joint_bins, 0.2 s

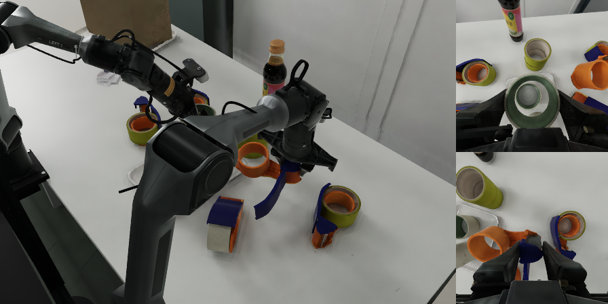R joints 6 111 -90 11 62 -17, 431 -223 142, 23 16 -96, 32 -94 -8, 40. L joints -44 103 -76 27 40 -54, 374 27 150, 56 -11 -82, -17 -98 2, 86. Camera -74 -582 749, 48 54 -69, 75 -66 0

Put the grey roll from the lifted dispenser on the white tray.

128 128 128 128 128 128 0 128 128 128 128 128 128 115
